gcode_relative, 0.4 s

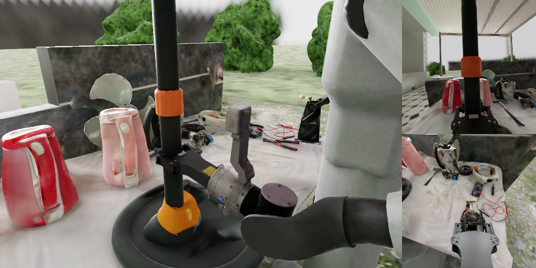R 211 -485 200, 79 14 -59, 18 -98 1, 53. L 340 285 240, 98 -8 18, -9 -100 -1, 43. Camera -23 659 473, 55 -76 -35, -81 -59 -1

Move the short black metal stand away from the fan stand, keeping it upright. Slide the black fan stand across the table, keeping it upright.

T1 G91 G1 X-27.2 Y-37.9 Z0.3 A0.0 B-0.7 C-7.6 S13.9
T2 G91 G1 X-7.8 Y-19.2 Z0.0 A0.0 B0.2 C4.5 S0.0
